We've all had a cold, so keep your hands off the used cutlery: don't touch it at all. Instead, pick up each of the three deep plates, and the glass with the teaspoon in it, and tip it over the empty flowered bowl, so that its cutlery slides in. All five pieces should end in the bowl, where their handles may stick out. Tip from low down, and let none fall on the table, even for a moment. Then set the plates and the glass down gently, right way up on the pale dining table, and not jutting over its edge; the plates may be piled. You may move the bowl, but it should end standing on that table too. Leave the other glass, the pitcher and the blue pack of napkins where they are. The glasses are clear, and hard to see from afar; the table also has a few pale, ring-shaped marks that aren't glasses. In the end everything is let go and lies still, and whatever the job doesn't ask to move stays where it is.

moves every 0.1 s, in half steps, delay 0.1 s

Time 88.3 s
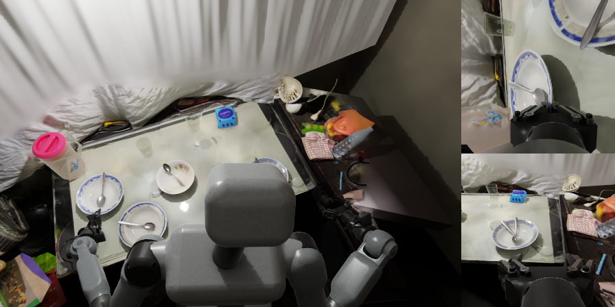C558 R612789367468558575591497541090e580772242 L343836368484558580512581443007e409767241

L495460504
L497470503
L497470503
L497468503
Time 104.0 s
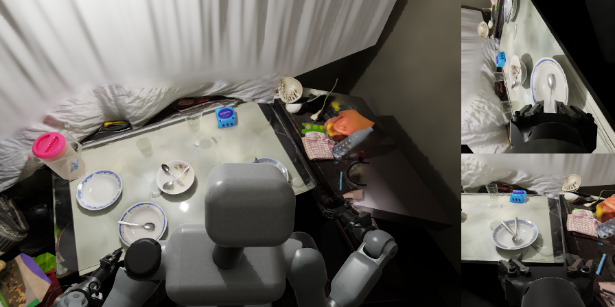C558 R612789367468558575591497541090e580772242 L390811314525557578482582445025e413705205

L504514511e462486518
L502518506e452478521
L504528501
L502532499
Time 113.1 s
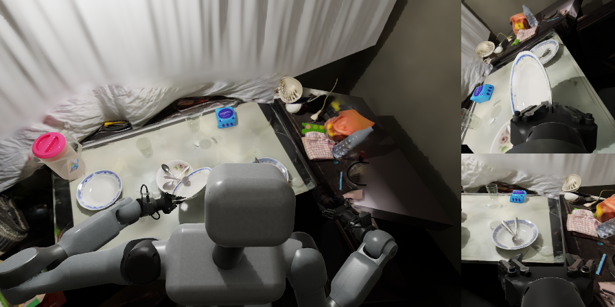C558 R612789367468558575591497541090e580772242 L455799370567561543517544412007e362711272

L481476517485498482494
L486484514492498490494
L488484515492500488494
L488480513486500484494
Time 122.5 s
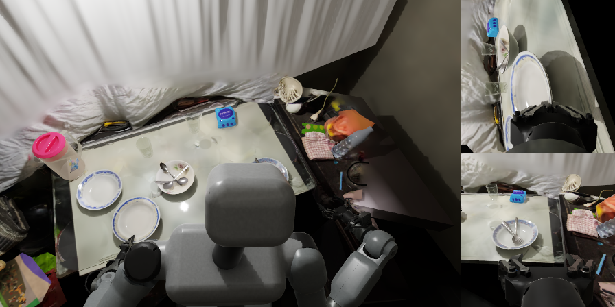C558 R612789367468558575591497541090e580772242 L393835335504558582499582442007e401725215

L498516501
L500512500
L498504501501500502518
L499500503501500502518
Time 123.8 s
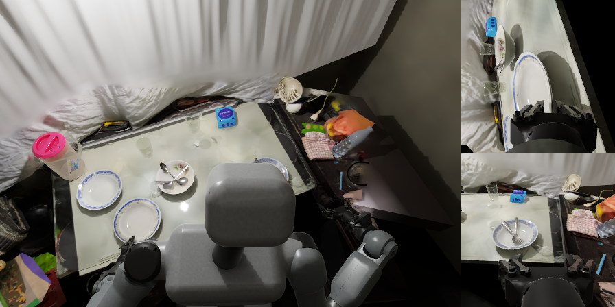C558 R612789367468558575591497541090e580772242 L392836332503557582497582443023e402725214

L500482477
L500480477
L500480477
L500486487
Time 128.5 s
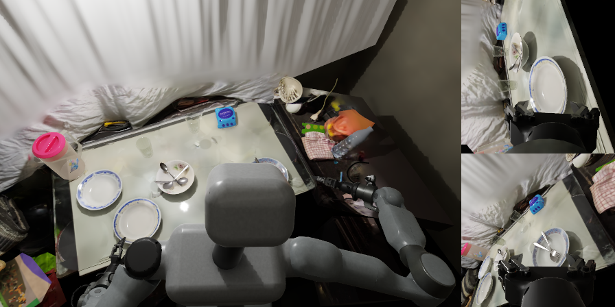C558 R602788392430549552565574518090e640706274 L392815321503557582497582443088e406701208

R464582523467508514500e506486602
R464586519468508511500e500494597
R462584513469506509500e495502589
R462582505471506508500e492508579
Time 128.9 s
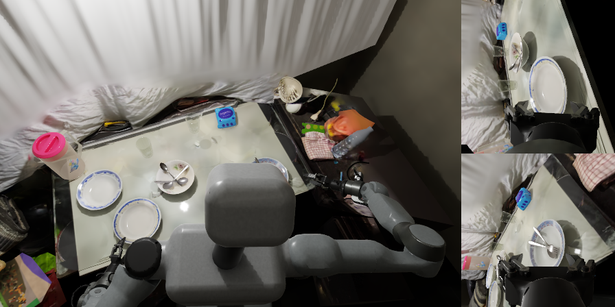C558 R596802398428552546558582497090e641703293 L392815321503557582497582443088e406701208

R465574504475508507500e491510571
R469566502479506505500e490512561
R472554504483504506500e489514553
R476548498484504503500e489514542
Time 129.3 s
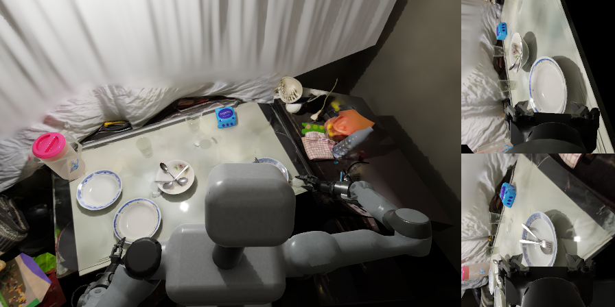C558 R590816400428555541552583480090e640705306 L392815321503557582497582443088e406701208

R482536496488502502500e493510528
R488522496494500502500e495508517
R495512498e498504507
hold
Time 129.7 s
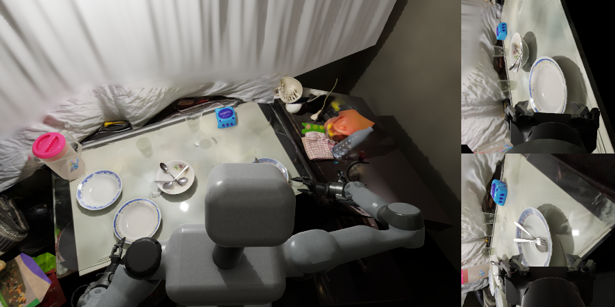C558 R586822399427557539550582474090e638707311 L392815321503557582497582443088e406701208

hold
hold
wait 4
R494510506500500500460
R489520510500500500460
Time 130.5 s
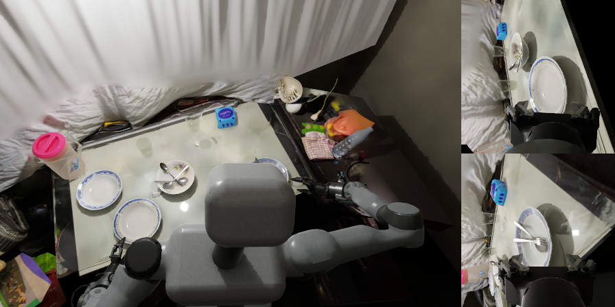C558 R586822399428557539550582474085e638708312 L392815321503557582497582443088e406701208

R477538512498500501460
R473552514497500499470
R460552514497498499482
R453544517498498501491
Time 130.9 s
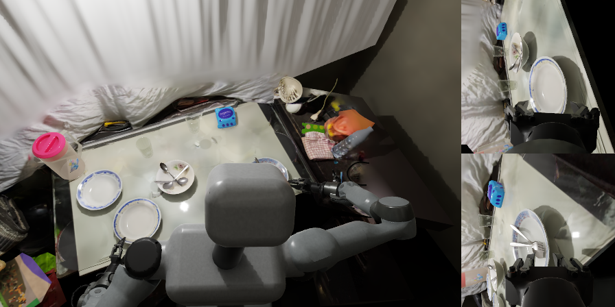C558 R582829404428557540550582473036e635711319 L392815321503557582497582443088e406701208

R455540516
R458536515e475514549
R468526511e479508541
R473520507
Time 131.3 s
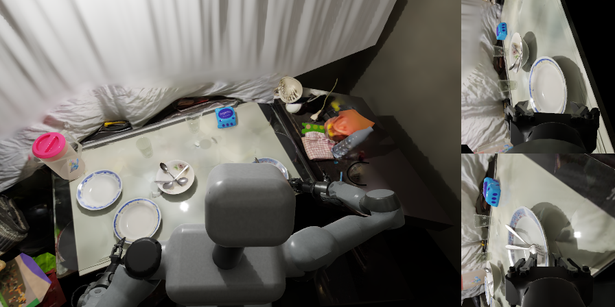C558 R574836407428556540549583473030e631715327 L392815321503557582497582443088e406701208

R487508507499498498470
R496504499499498498470
R501502497500500500481
R499496503501500502494
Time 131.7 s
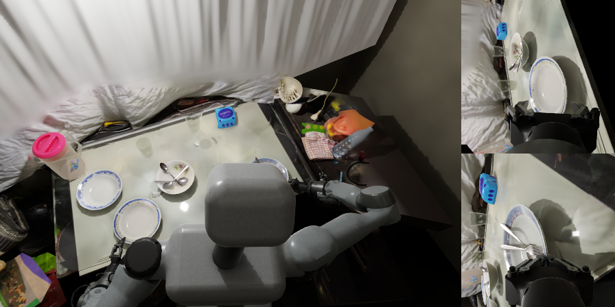C558 R572839408428558538551582473007e629716330 L392815321503557582497582443088e406701208

R498494505501500502494
R495492504501500502494
R495482504
R497472503
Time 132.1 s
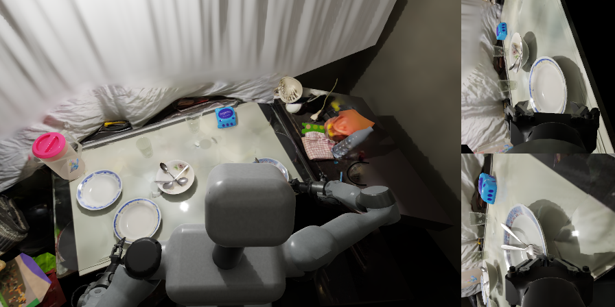C558 R572838407428558538551582473007e630715330 L392815321503557582497582443088e406701208

R501458504
R503450503
R501444504
R501444504
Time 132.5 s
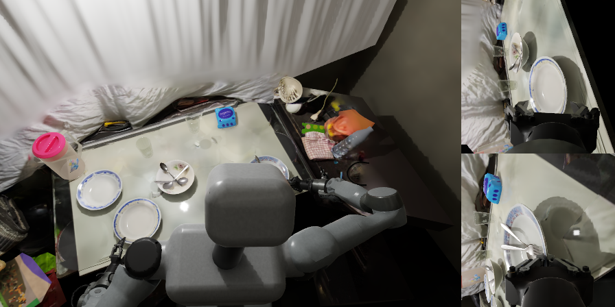C558 R572831407428558538551582473007e632712327 L392815321503557582497582443088e406701208

R500462506
R501480508e502488499
R501494504e498494505
R499496503
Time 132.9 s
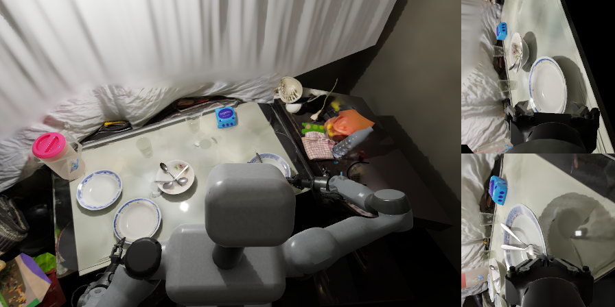C558 R572826408428557538551582473007e634708323 L392815321503557582497582443088e406701208

R497496503
R497496503
R497496503
R497496503
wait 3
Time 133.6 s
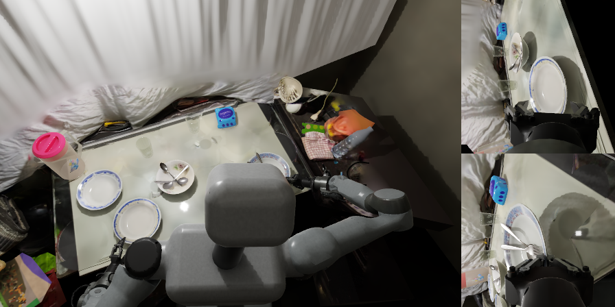C558 R572825408428557539551582473007e634708324 L392815321503557582497582443088e406701208

hold
R492500507502498499494e498504505
R471500525503494497494e490510520
R440504551504490492494e479518541
R403502574505486490494e466528561
R364494590507482491494e452538574
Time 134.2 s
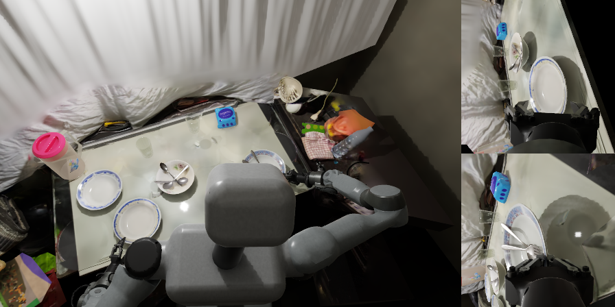C558 R564825415428559536555580477007e631711329 L392815321503557582497582443088e406701208

R330486596510482492494e439548581
R304480593509482495494e427558583
R283470581506484500494e416566580
R273460567503488503494e406572571
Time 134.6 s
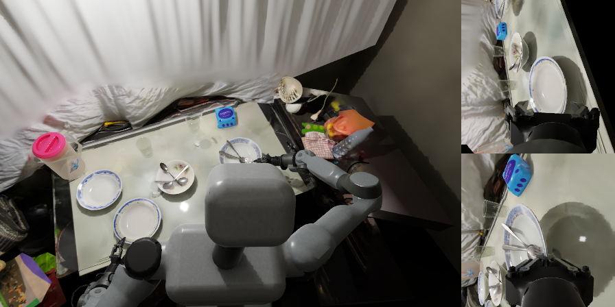C558 R532822434428562532562577488007e619720344 L392815321503557582497582443088e406701208

R274454546500492506494e400576561
R285450529499494509494e400574548
R306452515496496512494e403570536
R336456505493498511494e409564526
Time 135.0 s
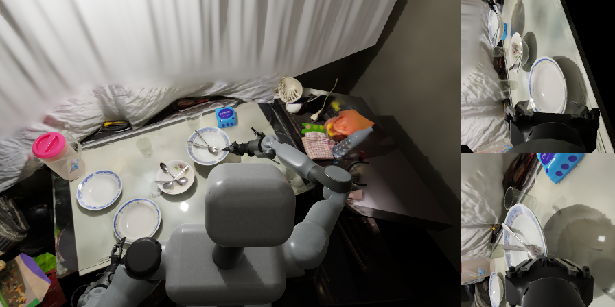C558 R490813444425560528560579492007e600733355 L392815321503557582497582443088e406701208

R369464495491500510494e422554515
R404472492493500509494e441540508
R442486493494500506494e463526503
R477500495e485512499
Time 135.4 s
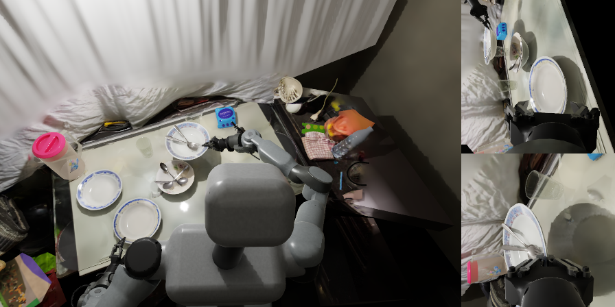C558 R467805444421557525556582488007e587742359 L392815321503557582497582443088e406701208

R497506499
R502506499
R502506499
R502506499
R502506499
R501504497
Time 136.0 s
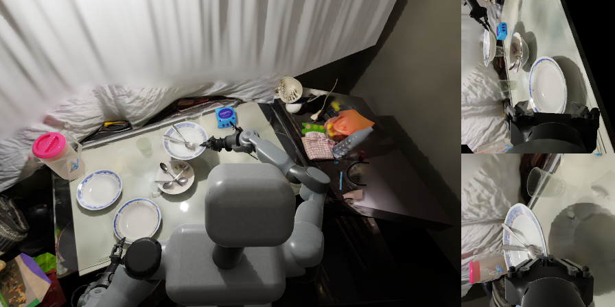C558 R465805444421556525555583487007e585744359 L392815321503557582497582443088e406701208

hold
hold
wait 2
R500496500508500497494
R501496504515500495494
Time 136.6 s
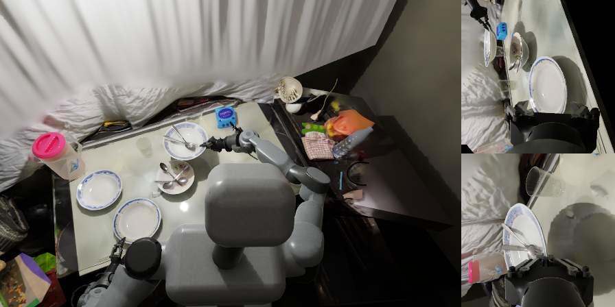C558 R465806444422557525556582488007e585744359 L392815321503557582497582443088e406701208

R502498499525500493494
R503504497533500491494
R500506489535498490494e526496489
R500506489534498488494e522496490
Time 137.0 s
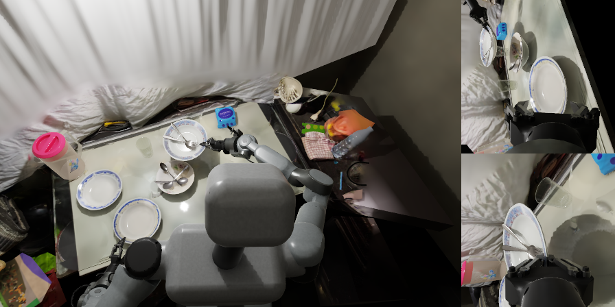C558 R465805445425554537560580504007e589744357 L392815321503557582497582443088e406701208

R502506487534498488494
R500502487535498490494
R497508480534498488494
R497508480534500488494
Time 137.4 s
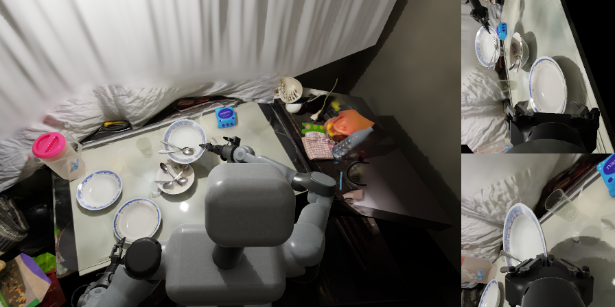C558 R465804444429548552567570526006e592745354 L392815321503557582497582443088e406701208

R496500476535498490494
R497494473535498490494
R497486473534500488494
R496480472534500488494
